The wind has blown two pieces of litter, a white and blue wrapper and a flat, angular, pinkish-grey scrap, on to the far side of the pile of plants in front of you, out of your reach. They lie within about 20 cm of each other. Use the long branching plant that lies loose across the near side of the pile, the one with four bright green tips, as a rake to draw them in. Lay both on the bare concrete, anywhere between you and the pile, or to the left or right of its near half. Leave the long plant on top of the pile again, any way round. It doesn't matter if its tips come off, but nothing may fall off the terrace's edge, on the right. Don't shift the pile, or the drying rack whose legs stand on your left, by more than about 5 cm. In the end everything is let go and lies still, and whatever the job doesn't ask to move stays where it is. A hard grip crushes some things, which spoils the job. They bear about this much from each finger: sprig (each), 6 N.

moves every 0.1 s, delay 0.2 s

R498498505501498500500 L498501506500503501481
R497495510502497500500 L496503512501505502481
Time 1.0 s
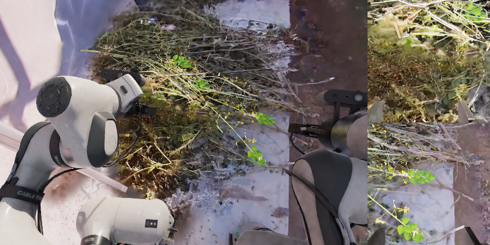C563 R583637304509589545598501479089e543588160 L450638332509589545597502477089e439585183

R493490521504493502500 L492506526501510503483
R491487529505490502500 L491508534501515504493
R488483538506488503500 L487510544501519504500
R486481541507487503500 L485511549502521505500
R486480543508486503500 L484512551503521505500
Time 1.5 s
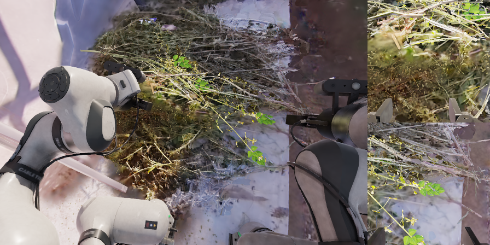C563 R579631316501585553600503493089e550583165 L445641345513589545589509456070e434575197

R487480542508486502500 L485511551503522506500
R486481542508487502500 L485510550502522506500
R486480542508487503500 L484510550502521505500
R487480542508486503500 L485511551502521505500
R487480542508486503500 L485512551502522505500
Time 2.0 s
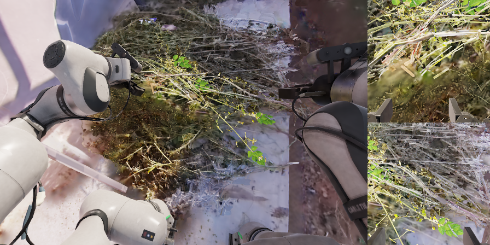C563 R571621338483576563598506519089e566574179 L437647371520589542563521425070e428562228

R487480543507486503500 L485511551502522506500
R486480543507486503500 L484511551502522505500
R487479543508486502500 L485511550502522505500
R487480542508486502500 L484511551502522505500
R487481542508486503500 L486511552502522506500
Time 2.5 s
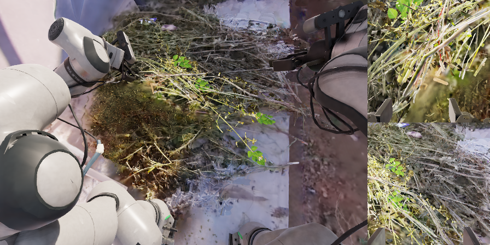C563 R564610359463565566589505545089e579569198 L428654396526590535525529408070e437562261

R487480543508486503500 L485511551502522505500
R488481538507487503500 L484509549502521505500
R490484533506489502500 L484508549502522505500
R494489523504493501500 L488509545502519504500
R496493515502495501500 L489509541502516503500
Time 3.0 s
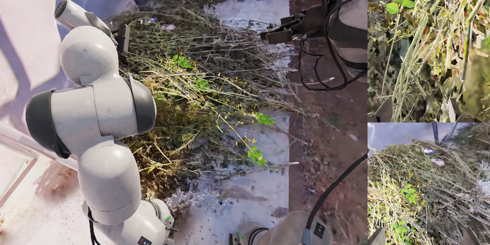C563 R557600379445555563576501565089e585567217 L420660422528592528482534408070e452577294

R498497506 L492504528501512503500
R501499503 L495502518500508502500
L499501508500504501500
L499501502
hold
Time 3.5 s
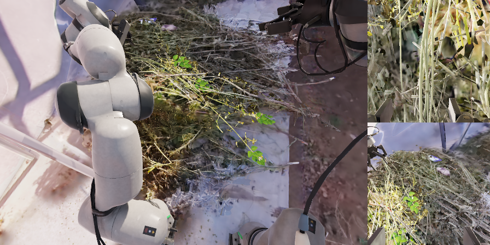C563 R556599383442553562573500568089e586568223 L416664435529593524463534413070e446590309

hold
L507504497499503497500
L513508495498506495500
L520514494497509493500
L524517493496511492500
L521519497497508493500
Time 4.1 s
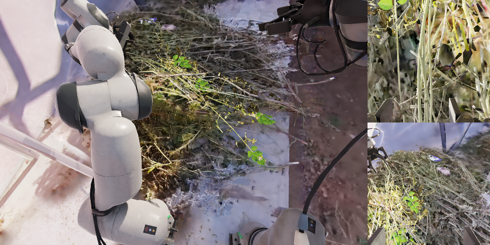C563 R556599383442553562573500568089e586568223 L421667433536591519458534416070e444592310

L514518501499505496500
L511518502
L510518503
L506514503e497501500
L505510502e495499499
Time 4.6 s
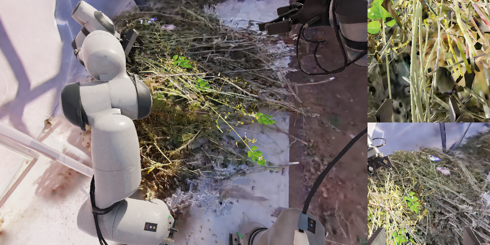C563 R556599383442553562573500568089e586568223 L429677432544589512453534419070e443596313

L501504501
hold
hold
hold
hold
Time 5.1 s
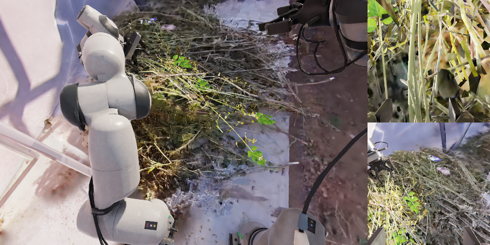C563 R556599383442553562573500568089e586568223 L431679433544589512453535419070e442596313

L500500500500499500460
L500500500500499500460
L500500500500500500460
L500500500500500500460
L500500500500500500460
L500500500500500500460
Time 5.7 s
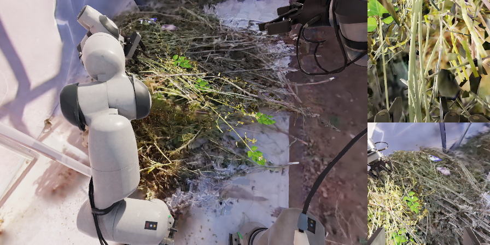C563 R556599383442553562573500568089e586568223 L431680433544589513453534419039e442596313

L500500500500500500470
L500500500500500500479
L500500500500500500485
L500499500500500500487
L500499500500500500488
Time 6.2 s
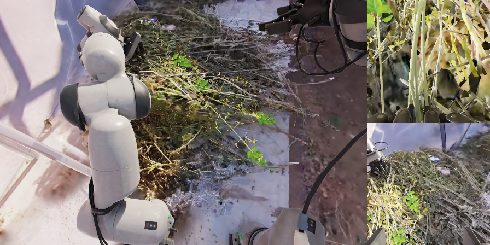C563 R556599383442553562573500568089e586568223 L430680432544589512453534418012e442596313

L500499500500500500488
hold
hold
hold
hold
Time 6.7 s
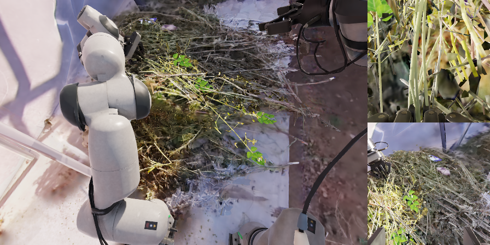C563 R556599383442553562573500568089e586568223 L430680432544589513453534418011e442596313

hold
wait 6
L500496500
L500493499
L499484498499500499490
L498478496498500498490
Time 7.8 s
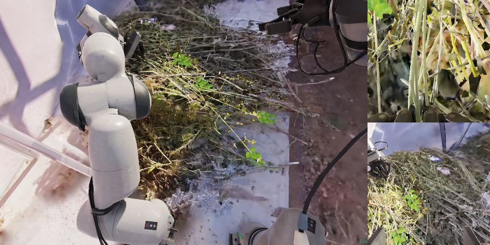C563 R556599383442553562573500568089e586568223 L431678432544589513453534419011e442595312

L496469493498499497490
L495465491498498497490
L494461487498497497490e488483487
L493461486498496496490e487482486
L491461485498495496490
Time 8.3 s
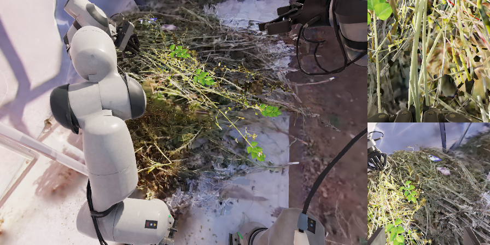C563 R556599383442553562573500568089e586568223 L429662429547587511457534416010e439591309

L492463484498495496490
L495468486498496497490
L495472487499496497490
L495482491499497497490
L498488495
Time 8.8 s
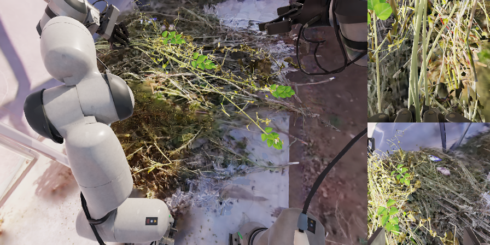C563 R556599383442553562573500568089e586568223 L424643422551585513467534412010e435584303

L500496498
hold
hold
hold
L500500501500498500490
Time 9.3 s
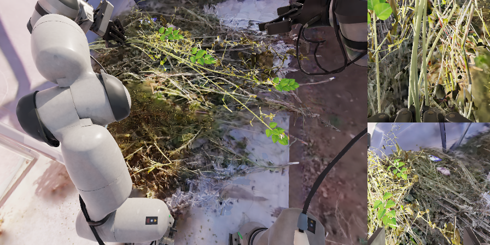C563 R556599383442553562573500568089e586568223 L424640420552584513468534411010e435582301

L498500501500496500490
L495500502500494500490
L492500501500492500490
L489500502500489500490
L489500502500487500490
L487499503501485500490
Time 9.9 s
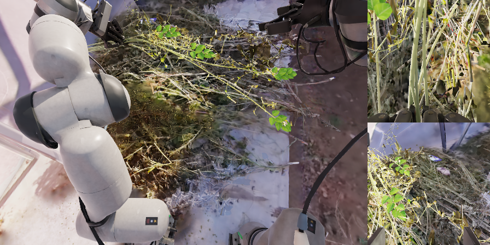C563 R556599383442553562573500568089e586568223 L420640421550584519480533408010e435580298

L485500503501484500490
L484501503500484500490
L485501503500484500490
L485499504500483500490
L485500502500483500490
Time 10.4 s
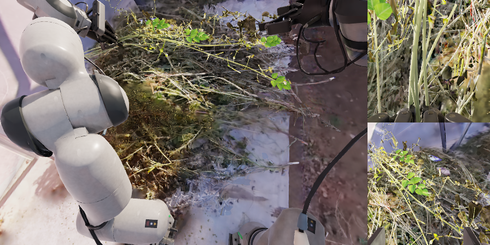C563 R556599383442553562573500568089e586568223 L411640423543584533508533406010e437575293

L483500500500484500490
L482501499500484501490
L483500497500483501490
L483499496500483501490
L482500493501484501490
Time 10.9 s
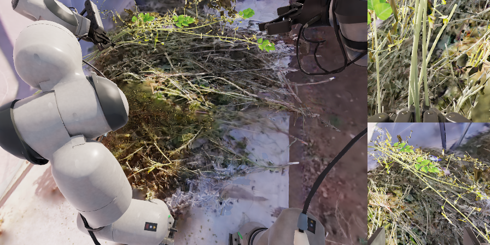C563 R556599383442553562573500568089e586568223 L402640423530584545537533413010e439571288

L480500492500484501490
L481501490500483500490
L481500491500484501490
L479501489500484501490
L478501487500483501490
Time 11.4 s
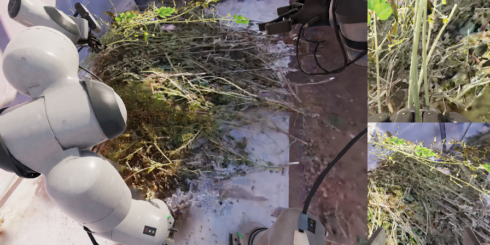C563 R556599383442553562573500568089e586568223 L392640420515584552561533428010e441567282

L476501485500483501490
L475502484500484501490
L472504485499484501490
L471505486499484501490
L472507490499484502490
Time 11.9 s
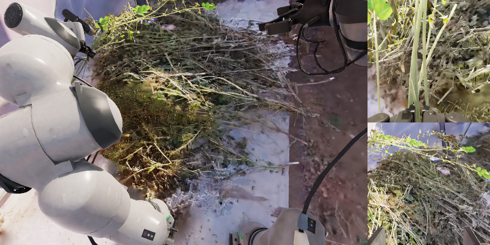C563 R556599383442553562573500568089e586568223 L378641412498584553581533451010e441565278

L471507492499484502490
L470509497498483502490e499505512
L470509501498484501490e499508517
L473508505499485501490
L476508507499487501490
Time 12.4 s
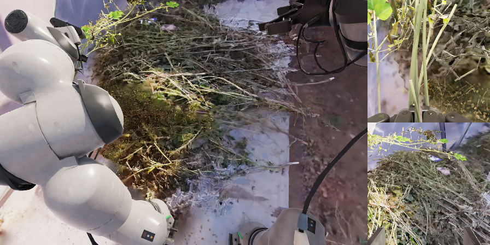C563 R556599383442553562573500568089e586568223 L362646408481586548592533477010e441567281

L482507507499489501490
L483505505499491501490
L489502502499494501490
L492501502500496501490
L497500502
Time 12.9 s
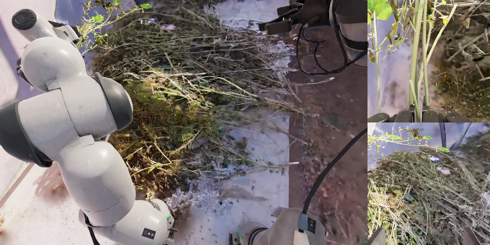C563 R556599383442553562573500568089e586568223 L353650410472586542594534494010e442572289

L498499501
hold
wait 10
L500505500499500500490
L500509500
L500518500497501500490
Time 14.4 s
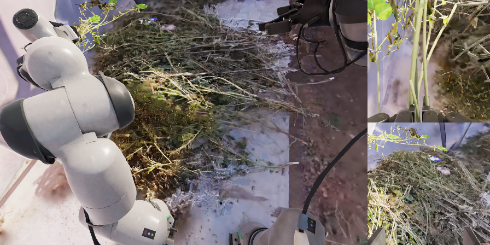C563 R556599383442553562573500568089e586568223 L352650410471586541594534495010e442573291

L501524500496501500490
L501532499495501500490
L502534500495502500490
L502534500495503500490
L502533500494503500490
